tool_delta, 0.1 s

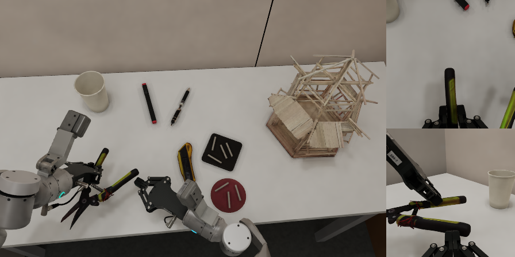R -126 759 268, -86 -2 51, 51 0 86, 0. L -232 753 302, 20 82 54, 94 -1 -34, 14. Camera 870, 1 88 48, 100 -1 0

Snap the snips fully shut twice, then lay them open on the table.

R500506524500500500500 L501495498502500501486
